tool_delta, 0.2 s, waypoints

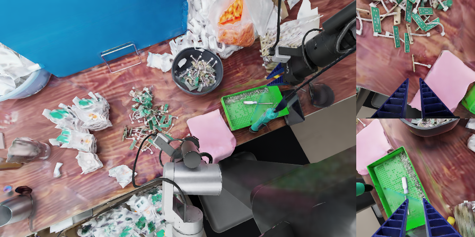R 333 583 259, -41 91 -9, 13 16 98, 28. L 22 653 25, -5 95 31, 55 -24 80, 22. Camera 713, 0 98 20, 100 0 0

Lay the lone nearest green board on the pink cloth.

R498500500500500500502 L500500500500500500499
